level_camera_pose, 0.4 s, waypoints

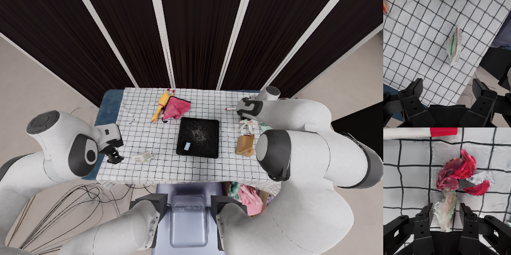R 397 816 397, 0 100 0, 100 0 0, 40. L -343 589 124, 0 100 0, 44 0 -90, 75. Camera 852, 0 92 38, 100 0 0
R599704349500600500600500500040 L414647281500600500544500410075

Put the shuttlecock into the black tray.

R600706350500600500600500500040
